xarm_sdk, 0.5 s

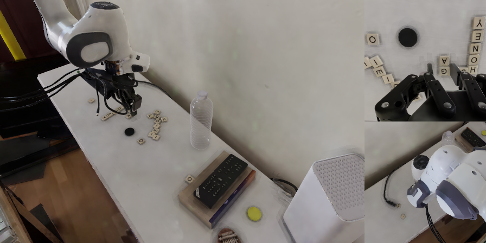R 488 -31 34, 1 0 -100, 4 100 0, 36. Camera 177 -588 575, 51 50 -70, 69 -73 -3
arm.set_servo_cartesian([488.3, -30.5, 33.6, -180.0, 0.7, 177.8])
arm.set_gripper_position(343)

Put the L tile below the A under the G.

arm.set_servo_cartesian([510.3, -64.1, 46.7, -180.2, -0.2, 168.2])
arm.set_gripper_position(342)
